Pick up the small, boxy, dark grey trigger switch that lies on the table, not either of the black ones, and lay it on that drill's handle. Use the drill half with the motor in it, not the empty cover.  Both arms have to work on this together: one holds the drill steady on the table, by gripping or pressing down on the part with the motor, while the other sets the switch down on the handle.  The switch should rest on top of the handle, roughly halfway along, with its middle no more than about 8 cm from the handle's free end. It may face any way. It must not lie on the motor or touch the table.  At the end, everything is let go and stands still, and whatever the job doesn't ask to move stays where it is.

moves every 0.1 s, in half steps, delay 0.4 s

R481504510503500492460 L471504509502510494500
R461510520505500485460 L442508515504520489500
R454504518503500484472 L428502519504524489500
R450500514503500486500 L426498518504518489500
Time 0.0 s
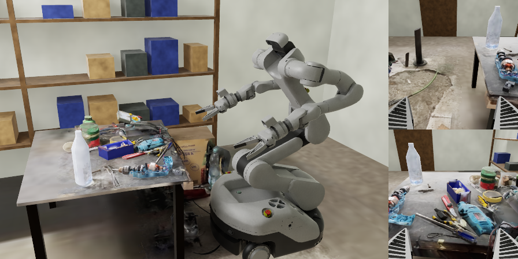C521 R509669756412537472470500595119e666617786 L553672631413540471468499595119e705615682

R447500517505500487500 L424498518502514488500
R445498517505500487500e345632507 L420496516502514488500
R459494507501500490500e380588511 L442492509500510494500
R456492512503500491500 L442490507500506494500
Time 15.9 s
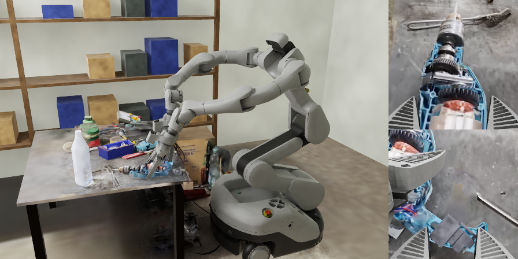C521 R465705688489599496466501594067e515598755 L440712660449586499482491598100e555600641

hold
hold
hold
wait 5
R500498500500498500514
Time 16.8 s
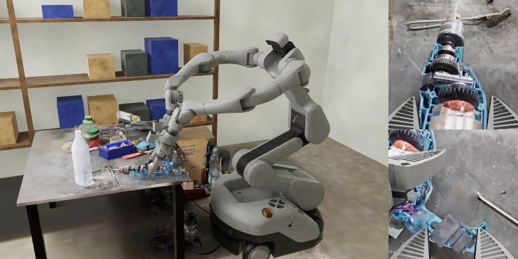C521 R465706688489599496465500594067e515598755 L440712660449586499482491598100e555600641

R500498500500498500513
R500498500500500500508
hold
R500486500
R498474499
R496458501 L500500500500500500521
R497448503 L500500500500500500521
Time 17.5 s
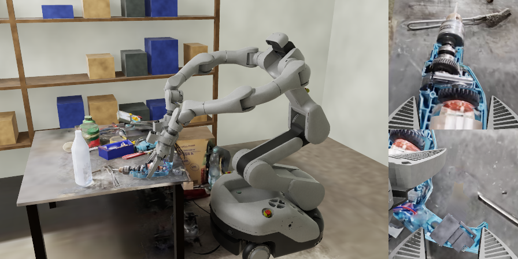C521 R466706688489599495465501594078e515598755 L440712660449586499482491598100e555600641

R495440513 L499486497500500500512
R495434521 L499472497
R493438525 L499446496
R492442523 L500428494
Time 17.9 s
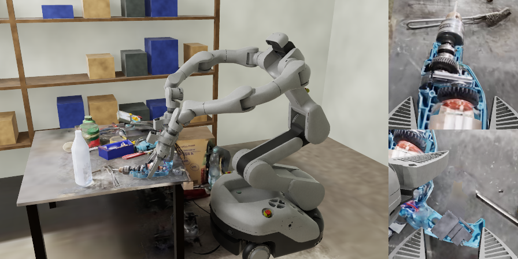C521 R466702689490599496464500593078e515595757 L440712661450586499482490598112e555600640

R494458517 L502436488
R495474509 L503454486
R497484503 L504468489
R497486503 L501472490
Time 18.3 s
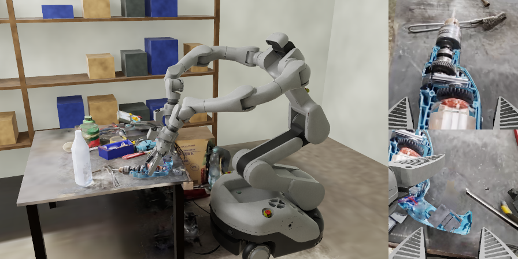C521 R467690694490599496464500593078e513588764 L441704661450587500482490598118e557598636

R499488504e499474502 L501476492
R499490502e500472500 L500480494
R495486496 L500484494
R497490497 L500484494
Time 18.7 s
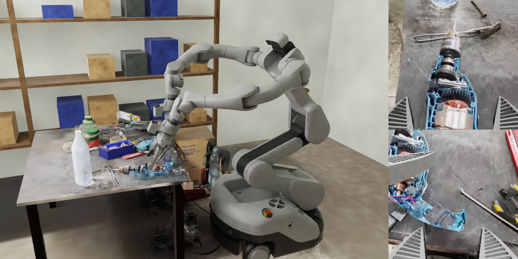C521 R466687695489599496465500594078e512585766 L442698660450587500482490598118e558595632

R497494501 L500484494
R499494502 L499484496
R499494502 L499486496
R499496504 L498488495
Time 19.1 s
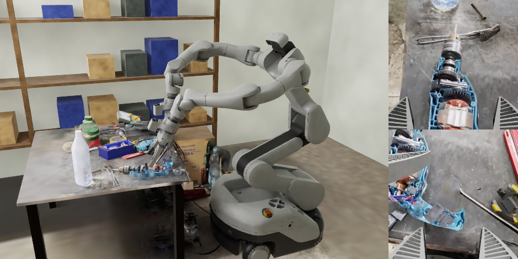C521 R466686695489599495465500594078e512582767 L443695659450587500482490598118e559595630

R499496504 L497492497
R499496502 L497494497
L497494497
L497494497
